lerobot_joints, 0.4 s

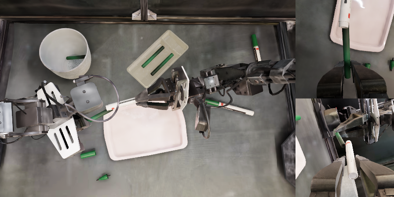R joints -38 30 33 -58 -79 -53, 138 7 129, -32 95 4, 25 4 97, 13. L joints 13 -10 40 6 38 -20, 89 134 117, 13 -37 -92, -89 -44 5, 8. Camera -3 -5 703, 25 -1 -97, 1 -100 1
{"right_j1.pos": -37.6, "right_j2.pos": 30.4, "right_j3.pos": 33.1, "right_j4.pos": -58.1, "right_j5.pos": -79.0, "right_j6.pos": -52.8, "right_grip.pos": 20, "left_j1.pos": 13.0, "left_j2.pos": -10.3, "left_j3.pos": 39.6, "left_j4.pos": 6.0, "left_j5.pos": 37.6, "left_j6.pos": -19.6, "left_grip.pos": 13}

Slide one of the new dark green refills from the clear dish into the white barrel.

{"right_j1.pos": -37.6, "right_j2.pos": 30.4, "right_j3.pos": 33.1, "right_j4.pos": -58.4, "right_j5.pos": -79.0, "right_j6.pos": -52.8, "right_grip.pos": 0, "left_j1.pos": 13.1, "left_j2.pos": -10.6, "left_j3.pos": 40.4, "left_j4.pos": 5.9, "left_j5.pos": 37.8, "left_j6.pos": -20.0, "left_grip.pos": 0}
